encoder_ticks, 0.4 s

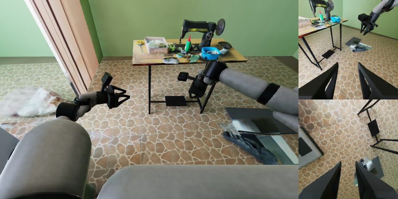R joints -39 40 -44 -104 -5 64 -48, 569 -171 46, 28 9 -96, 86 -47 20, 33. L joints 13 41 12 -121 28 20 -60, 519 169 92, 45 -85 -27, -87 -49 9, 45. Torso joints 560. Base. Camera 64 60 527, 70 0 -72, 0 -100 0
1609,2504,1544,865,1989,2778,1500,33,2201,2513,2189,674,2366,2279,1365,45,560,0,0,2048

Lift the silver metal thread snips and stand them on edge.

1464,2475,1433,933,1942,2716,1331,33,2145,2514,2178,720,2423,2222,1218,46,560,0,0,2048
